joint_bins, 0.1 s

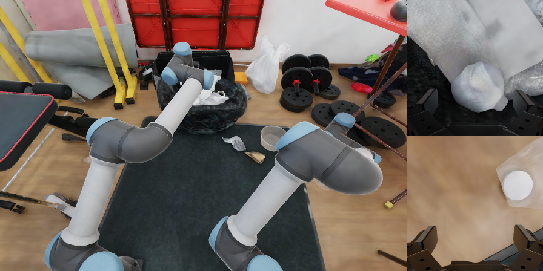R joints -227 -53 86 -123 -90 79, 561 -666 49, 0 0 -100, -80 60 0, 85. L joints -203 -37 34 -98 -91 -11, 858 24 237, 18 -9 -98, -21 -98 5, 85. Camera -55 -60 953, 64 1 -77, 2 -100 1

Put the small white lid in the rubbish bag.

128 128 128 128 128 128 255 132 116 129 139 129 128 255
